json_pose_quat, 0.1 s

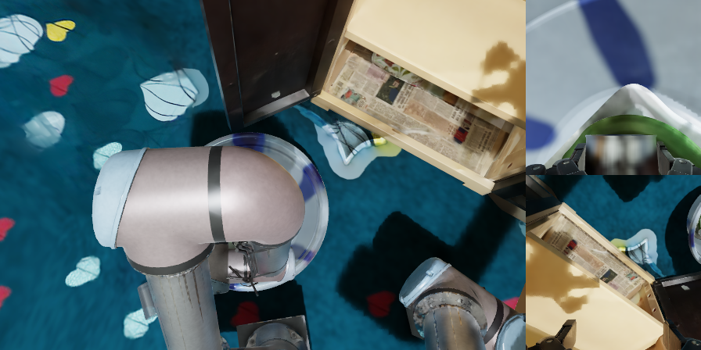R 376 -274 622, 47 3 -88, -2 100 3, 87. L 312 195 64, -3 -47 -88, -65 68 -34, 72. Camera 209 219 1101, 24 -4 -97, -14 -99 0
{"right": {"position": [0.376, -0.274, 0.622], "rotation": [0.243, -0.007, 0.970, 0.015], "gripper": 0.087}, "left": {"position": [0.312, 0.195, 0.064], "rotation": [0.098, 0.336, -0.910, 0.223], "gripper": 0.072}}

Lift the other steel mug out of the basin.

{"right": {"gripper": 0.088}, "left": {"position": [0.321, 0.223, 0.125], "rotation": [0.098, 0.330, -0.914, 0.214], "gripper": 0.033}}
